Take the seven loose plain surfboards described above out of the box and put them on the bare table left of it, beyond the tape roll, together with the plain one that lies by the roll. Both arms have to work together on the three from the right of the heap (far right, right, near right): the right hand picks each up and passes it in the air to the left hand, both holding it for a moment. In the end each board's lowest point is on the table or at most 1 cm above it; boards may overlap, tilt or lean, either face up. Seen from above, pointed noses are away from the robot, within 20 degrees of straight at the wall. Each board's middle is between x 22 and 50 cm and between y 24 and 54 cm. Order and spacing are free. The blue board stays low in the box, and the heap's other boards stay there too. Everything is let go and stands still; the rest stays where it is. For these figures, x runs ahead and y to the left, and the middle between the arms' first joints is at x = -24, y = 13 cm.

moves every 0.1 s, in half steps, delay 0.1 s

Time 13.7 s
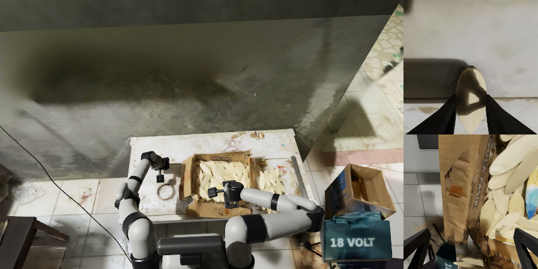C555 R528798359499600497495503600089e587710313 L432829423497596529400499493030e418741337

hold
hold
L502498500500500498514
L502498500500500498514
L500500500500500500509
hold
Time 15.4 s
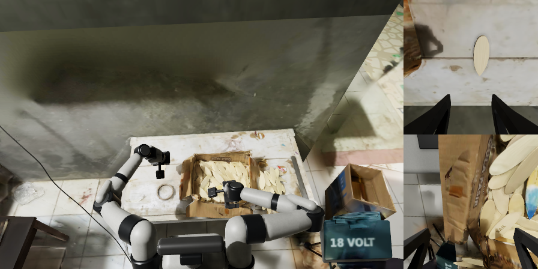C555 R528798359499600497495503600089e587710313 L438799415499596529400501494043e403727330

L494490496
L494504498
L496506498
L498506498
L498506498
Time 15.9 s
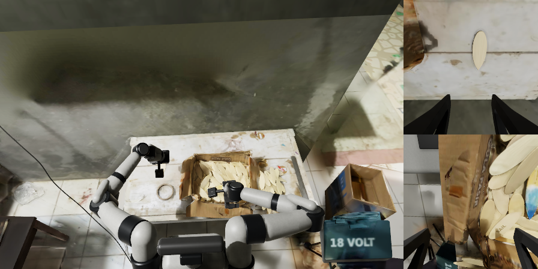C555 R528798359499600497495503600089e587710313 L438795415498595530400500494043e401724329

L500504498
hold
hold
hold
hold
R502502508498494496460
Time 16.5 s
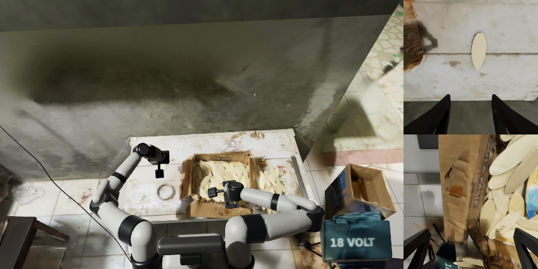C555 R528798359499600497495503600089e587710313 L438795415497595530400499493043e401724329

R503502514498488494460
R503504524496480490460
R505504528495476488463
R501502528496478490479e479482527
R501502528496476490494e477482525
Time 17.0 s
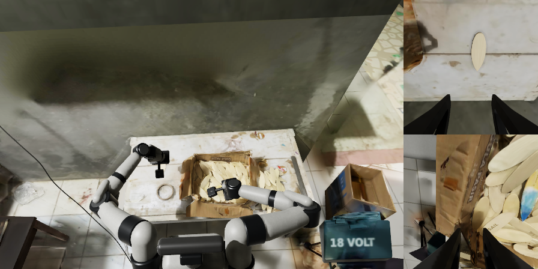C555 R529799363507600494482507598019e584709317 L438795415497595530400499493043e401724329

R503500532497474488500
R503500532499476488500
R503502526497476488500
R505504528495474488500
R503502530497478488500
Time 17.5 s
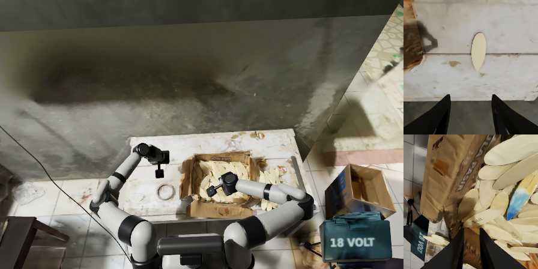C555 R530799370518598493462514592016e580707322 L438795415497595530400499493043e401724329

R505504526495478488500
R503506526495474488500
R505504526497478488500
R503502526495478488500
R505504528495474486500
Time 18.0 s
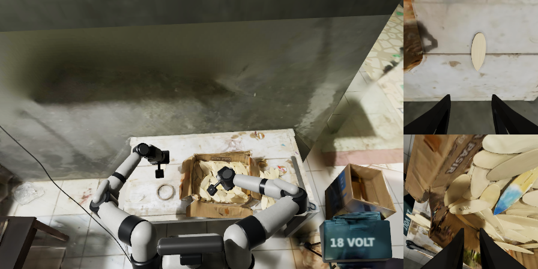C555 R531800377530595494447522582016e576708327 L438795415497595530400499493043e401724329

R505504528497476488500
R503502528495476488500e471488523
R505504528495476486500e467484525
R501498532497478488500
R499500530496476490500
